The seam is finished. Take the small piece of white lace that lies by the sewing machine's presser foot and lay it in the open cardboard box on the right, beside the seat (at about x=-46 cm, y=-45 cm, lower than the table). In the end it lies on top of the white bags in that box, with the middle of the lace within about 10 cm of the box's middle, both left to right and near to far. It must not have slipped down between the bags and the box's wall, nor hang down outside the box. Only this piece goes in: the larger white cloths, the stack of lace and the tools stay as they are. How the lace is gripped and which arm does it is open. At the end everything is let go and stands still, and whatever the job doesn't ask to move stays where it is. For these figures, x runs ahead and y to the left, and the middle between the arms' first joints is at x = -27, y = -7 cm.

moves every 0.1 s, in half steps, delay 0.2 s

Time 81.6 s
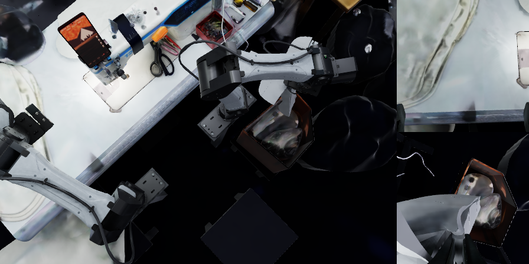C580 R578739330511597524591500459009 L392695286467588535574501568098

hold
hold
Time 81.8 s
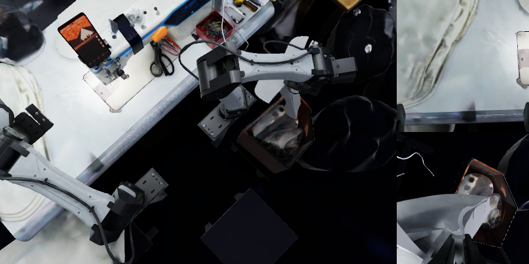C580 R578739330511597524591500459009 L392695286467588535574501568098

hold
hold
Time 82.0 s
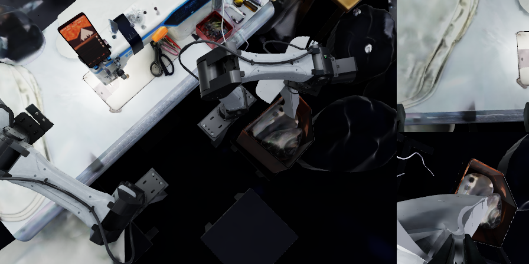C580 R578739330511597524591500459009 L392695286467588535574501568098

hold
hold
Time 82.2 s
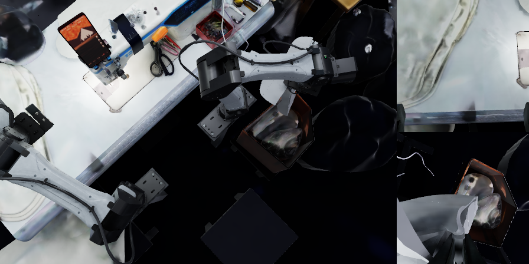C580 R578739330511597524591500459009 L392695286467588535574501568098

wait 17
R507514477499504501493
R516528455497508503493
R522546436495512503493
R526560435493508505493
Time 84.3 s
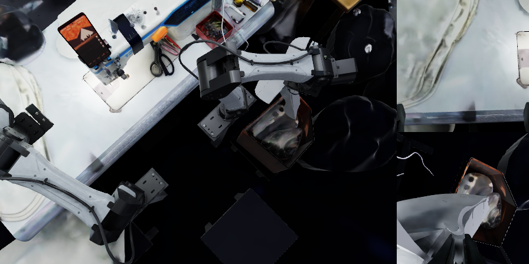C580 R579740327511597523590500456009 L392695286467588535574501568098

R524554446493504502493
R525560453494502500493
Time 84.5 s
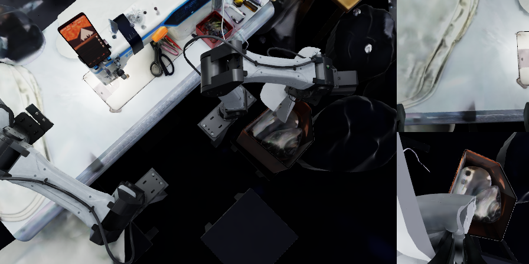C580 R580744322510597521587501452009 L392695286467588535574501568098

R526566456493502499493
R522566460493502499493
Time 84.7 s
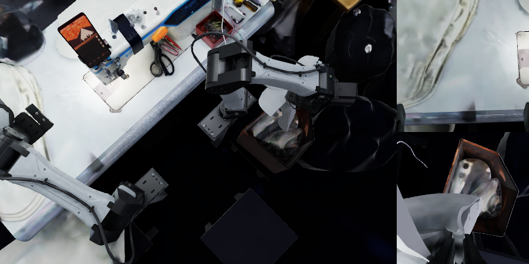C580 R581749318510598520586502450009 L392695286467588535574501568098

R521574470493500499493
R521578479494498498493
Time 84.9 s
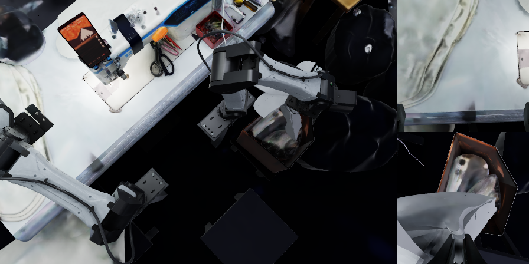C580 R582755315508598518585503448009 L392695286467588535574501568098

R519574485494498498493
R523578483494498498493
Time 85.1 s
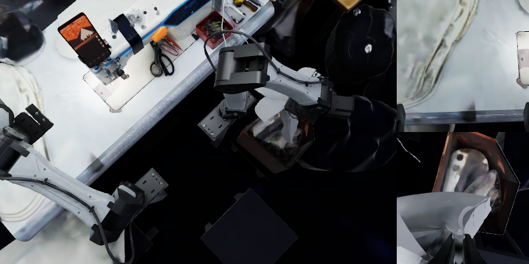C580 R582762313507598517585503448009 L392695286467588535574501568098

R533578481493500496493
R533572481493500496493
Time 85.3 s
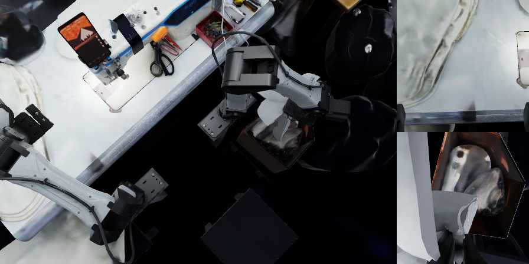C580 R583768312507598516585503448009 L392695286467588535574501568098

R538574478491498498493
R547572474491498498493
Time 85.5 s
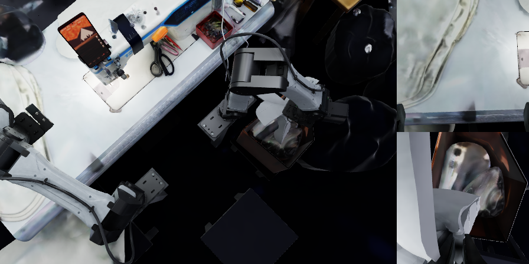C580 R584773312506599515585503448009 L392695286467588535574501568098

R545566473490498499493
R555562468489498498493
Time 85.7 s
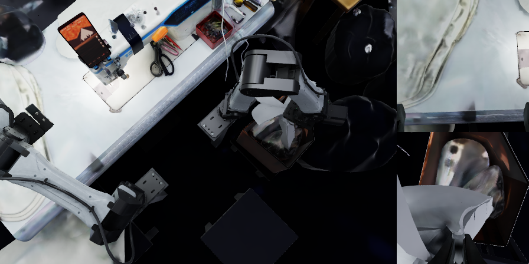C580 R586778310505599514585503448009 L392695286467588535574501568098

R570558463487498497493
R566550465488500495493
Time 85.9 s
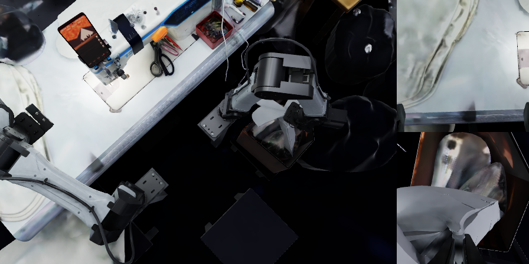C580 R588784309502599512585504448009 L392695286467588535574501568098

R564558458486500498493
R557560460487500502493
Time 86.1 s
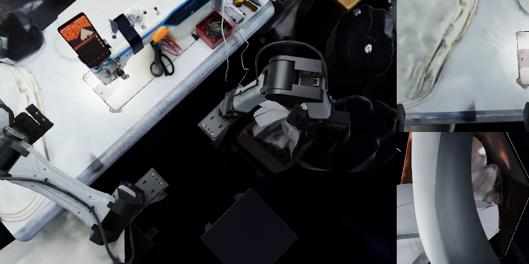C580 R593788307503599510585503448009 L392695286467588535574501568098

R549554466490498502493
R543564469489498504493
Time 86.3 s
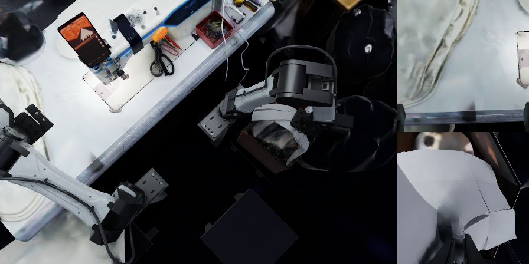C580 R597792304503600507585501448009 L392695286467588535574501568098

R534570471489498504493
R531564474489498504493
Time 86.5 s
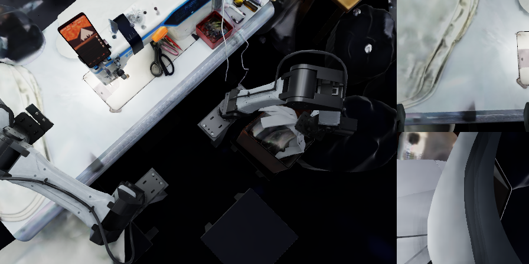C580 R601798302501600505585501448009 L392695286467588535574501568098

R517572483492498503493
R505578491493498502493
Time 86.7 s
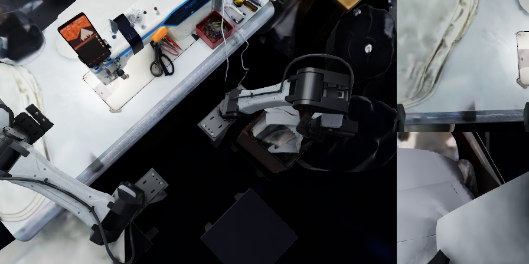C580 R603802301501600503585501448009 L392695286467588535574501568098

R501566496
R485568505
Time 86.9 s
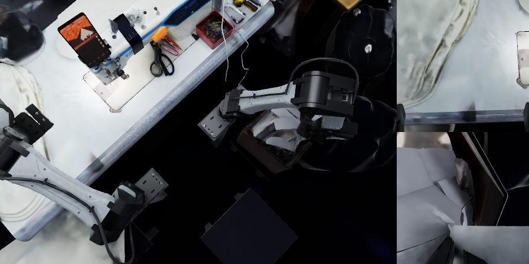C580 R604807300500600501585500448009 L392695286467588535574501568098

R477568514
R462572522
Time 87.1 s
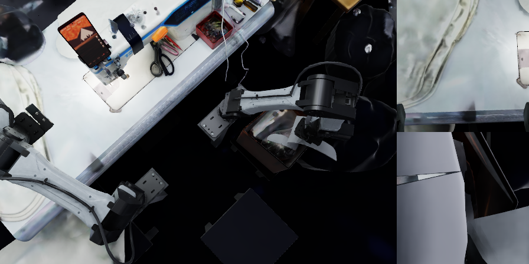C580 R602812300500600501585500448009 L392695286467588535574501568098

R449574530
R452564530
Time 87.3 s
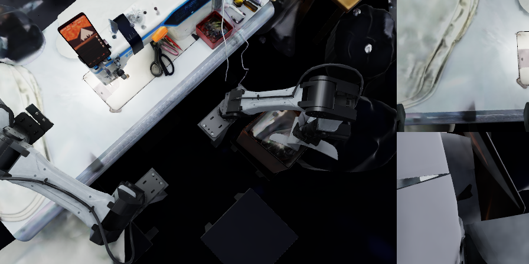C580 R600816301501600500585500448009 L392695286467588535574501568098

R461554527
R466546523
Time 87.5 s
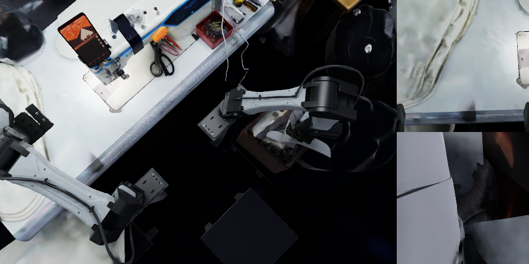C580 R595821304499600501586501449009 L392695286467588535574501568098

R466542523
R475530516499502499523
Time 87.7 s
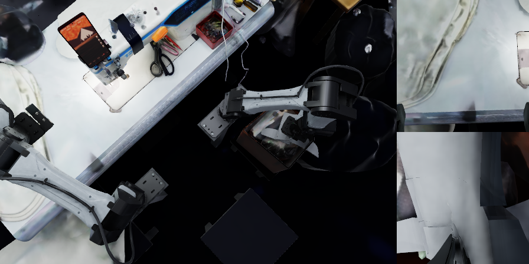C580 R592824306500600500586500449009 L392695286467588535574501568098

R485520508499502501523
R493514502499504501518
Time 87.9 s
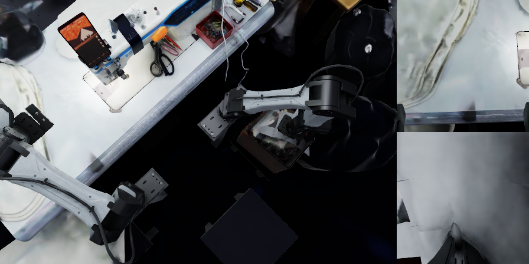C580 R591826307500600500586500449012 L392695286467588535574501568098

R493512502
R490512502
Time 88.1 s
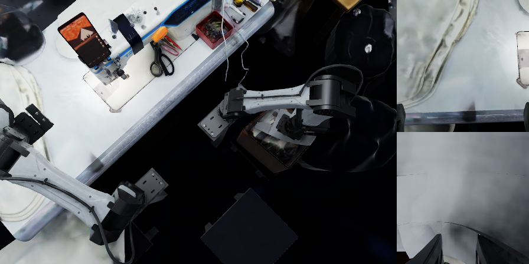C580 R591826307501600500586499449030 L392695286467588535574501568098

R489512501
R489484501
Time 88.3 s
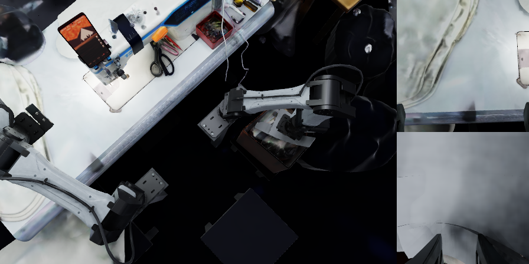C580 R591826307501600500585499448030 L392695286467588535574501568098

R492452501
R496404502501500501507
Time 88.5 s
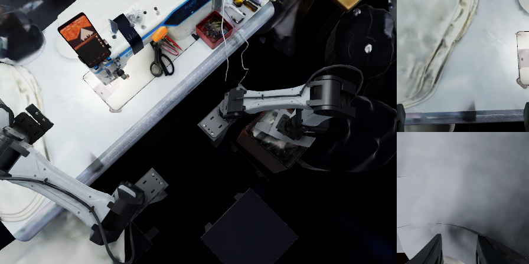C580 R590826307500600500585500448030 L392695286467588535574501568098

R506364502503500497507
R504346501505498497507
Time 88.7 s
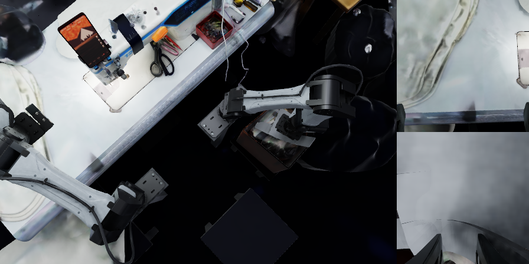C580 R589822307500600500585500448033 L392695286467588535574501568098

R497346503510498498500
R479352506513498503506
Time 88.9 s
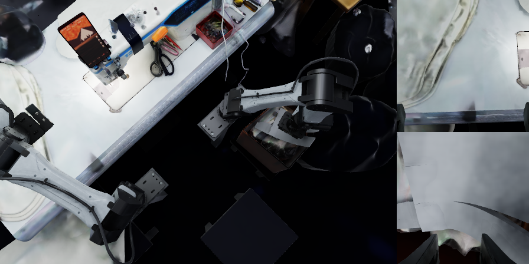C580 R593806307506600499585495448039 L392695286467588535574501568098

R465358509517498507500
R461372511519498509500
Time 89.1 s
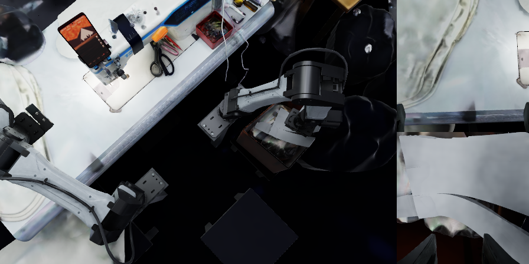C580 R595794307509600501585493447042 L392695286467588535574501568098

R465386512520496507500
R474426512516494506500
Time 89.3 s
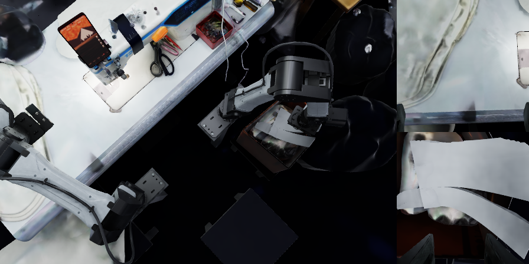C580 R593784307509599504584494447043 L392695286467588535574501568098

R479458511512494508500
R482484511509494508500
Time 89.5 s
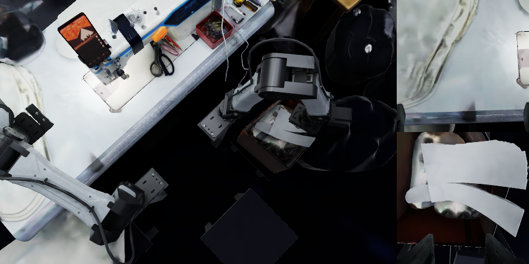C580 R593779307509599506584495447043 L392695286467588535574501568098

R489488509507496504500
R498488506506496500500
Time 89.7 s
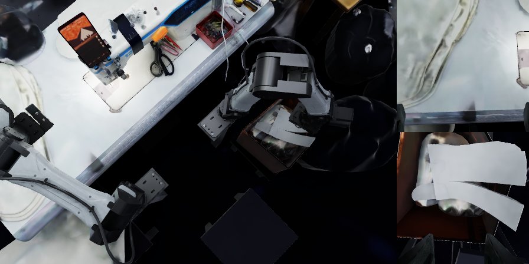C580 R590779307506600507585499447043 L392695286467588535574501568098

R502488504505496497500
R503488503
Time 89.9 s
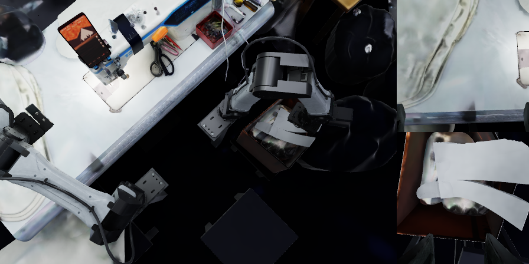C580 R590779308505600508585500447043 L392695286467588535574501568098

R507490501
R507490501
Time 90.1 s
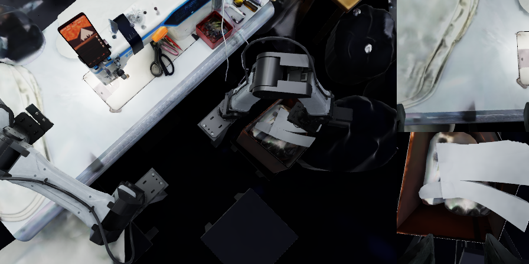C580 R589778308504599510586501448043 L392695286467588535574501568098

R506494500
hold
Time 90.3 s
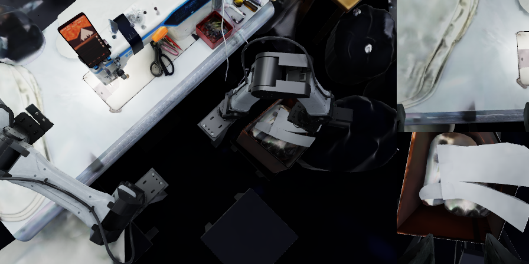C580 R590777308506599510586500449043 L392695286467588535574501568098

hold
hold
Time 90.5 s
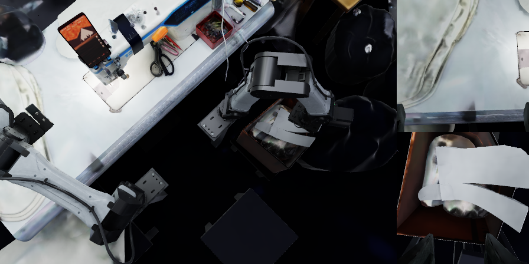C580 R590777308506599510586500449043 L392695286467588535574501568098

hold
hold
